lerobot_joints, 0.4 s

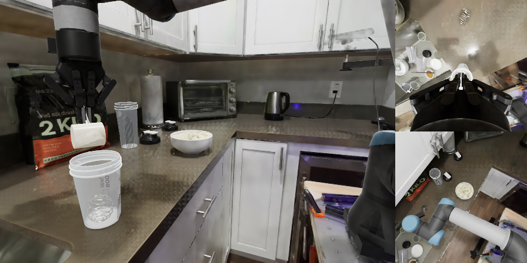R joints -175 -70 78 -96 -85 35, 609 212 206, -4 8 -100, -49 -87 -5, 3. Camera 246 527 276, 35 -91 -23, -93 -36 0
{"j1.pos": -174.7, "j2.pos": -70.2, "j3.pos": 78.1, "j4.pos": -96.5, "j5.pos": -85.3, "j6.pos": 34.7, "grip.pos": 4}

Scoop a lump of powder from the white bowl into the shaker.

{"j1.pos": -185.1, "j2.pos": -78.7, "j3.pos": 97.8, "j4.pos": -116.2, "j5.pos": -57.9, "j6.pos": 21.0, "grip.pos": 0}
